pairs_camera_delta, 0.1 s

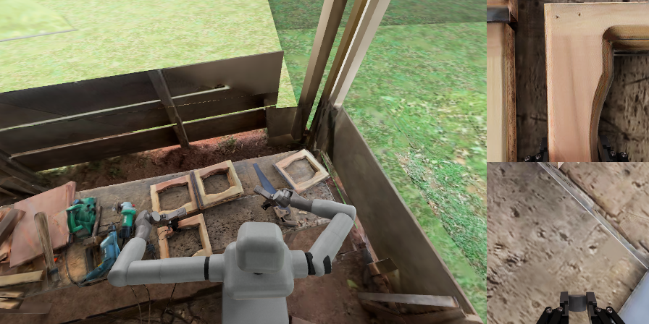R 135 287 1377, -32 32 89, 56 -69 45, 19. L -405 409 1326, 38 41 82, 35 76 -55, 54. Camera 1337, -2 -56 -83

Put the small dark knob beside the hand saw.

R: position x=+5 y=+13 z=+12 rotation rx=-0.3 ry=+0.1 rz=+0.0 grip=-19 | L: position x=-5 y=+0 z=+1 rotation rx=-0.1 ry=-0.8 rz=+0.2 grip=-40
